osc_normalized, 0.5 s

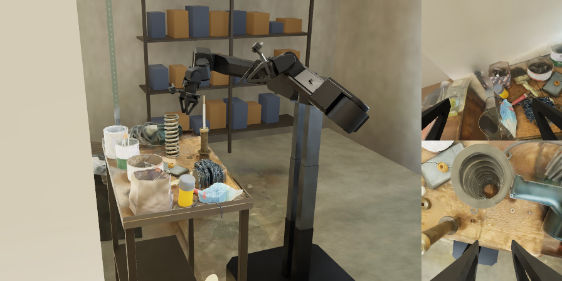R 437 -169 203, 25 8 -96, 16 -99 -4, 40. L 349 303 436, 93 0 -37, -12 -95 -30, 99. Camera 975 1695 767, -31 -89 -34, -94 33 0

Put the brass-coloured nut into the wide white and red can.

[0.101, -0.247, -0.634, -0.063, 0.065, -0.080, 0.19, 0.000, 0.000, 0.000, 0.000, 0.000, 0.000, -0.98]
